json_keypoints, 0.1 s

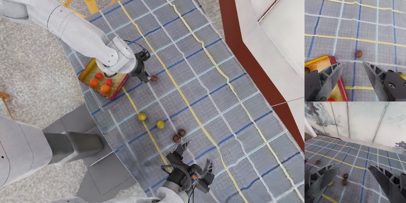R 465 -296 246, 80 24 -56, 28 -96 0, 79. L 477 81 95, 35 -4 -94, 9 -99 7, 49. Camera 360 -189 878, 10 17 -98, 86 -51 0
{"right": {"points": [369.7, -324.5, 312.8, 451.3, -248.8, 246.0, 479.1, -343.6, 245.7]}, "left": {"points": [435.0, 85.2, 207.0, 480.0, 46.2, 97.2, 473.8, 115.1, 92.1]}}

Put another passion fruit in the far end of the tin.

{"left": {"points": [438.5, 78.5, 202.2, 483.7, 40.5, 92.3, 478.2, 108.5, 87.7]}}
